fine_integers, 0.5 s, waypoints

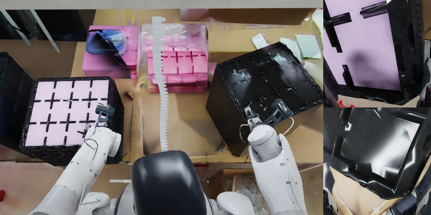R 348 -369 334, 65 -22 -73, -66 -63 -41, 110. L 302 266 288, 40 30 -87, -15 -91 -39, 109. Camera -5 -4 1216, 42 1 -91, 0 -100 -1
34823,-36899,33398,-25014,12965,-11114,11007,30185,26562,28819,-27093,3225,-5209,10916

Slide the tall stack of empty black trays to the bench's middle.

34827,-37071,33446,-24900,12877,-11168,12018,30081,26373,28786,-27097,3250,-5180,10701
